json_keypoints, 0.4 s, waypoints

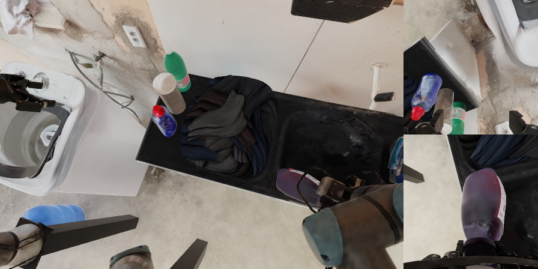R 465 -715 307, 4 -3 -100, 97 -24 4, 45. L 550 210 409, 43 -26 -87, 53 85 1, 88. Camera 389 -446 960, 26 20 -94, 28 -95 -13
{"right": {"points": [460.2, -711.9, 427.1, 433.3, -707.2, 305.8, 496.1, -723.0, 308.6]}, "left": {"points": [498.6, 240.4, 513.6, 578.5, 255.2, 410.1, 521.2, 164.1, 408.8]}}

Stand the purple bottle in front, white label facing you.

{"right": {"points": [379.0, -630.3, 495.2, 372.0, -636.3, 374.9, 397.0, -633.9, 375.9]}, "left": {"points": [498.7, 240.3, 513.6, 578.4, 255.1, 410.1, 521.3, 164.2, 408.8]}}
